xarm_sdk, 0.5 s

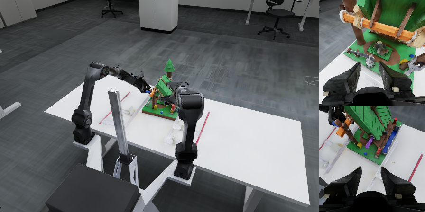R 314 -110 164, 40 34 -85, 51 -85 -10, 51. L 492 122 96, 43 -65 -63, -84 -54 -2, 48. Camera -614 -423 926, 72 31 -62, 38 -92 -1
right.set_servo_cartesian([314.4, -110.0, 164.4, -173.3, -30.9, 27.4])
right.set_gripper_position(439)
left.set_servo_cartesian([491.8, 122.0, 96.5, -178.6, -50.8, -58.5])
left.set_gripper_position(408)

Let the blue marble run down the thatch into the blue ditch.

right.set_servo_cartesian([339.1, -52.4, 104.3, -179.7, -29.3, 20.7])
right.set_gripper_position(378)
left.set_servo_cartesian([402.1, 150.0, 236.2, -178.1, -53.8, -55.0])
left.set_gripper_position(450)
